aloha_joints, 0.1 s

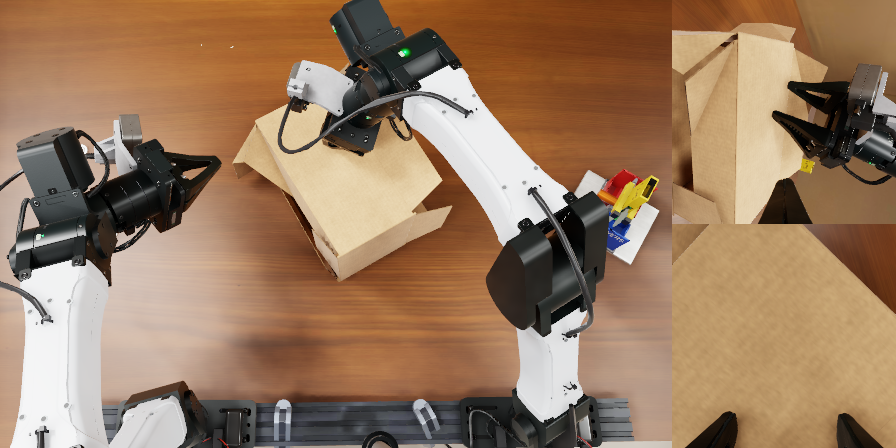R joints 30 123 116 -64 -13 -42, 407 31 161, 15 37 -92, 95 -30 4, 48. L joints 16 69 51 -30 56 -49, 317 190 236, 57 -71 -41, 28 -30 91, 0. Camera 29 37 896, 30 -1 -95, -1 -100 0
[0.274, 1.209, 0.895, -0.519, 0.981, -0.850, 0.00, 0.519, 2.143, 2.028, -1.113, -0.236, -0.729, 0.52]

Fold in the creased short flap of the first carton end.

[0.352, 1.495, 0.881, -0.285, 1.121, -0.747, 0.00, 0.523, 2.158, 2.008, -1.116, -0.246, -0.730, 0.53]
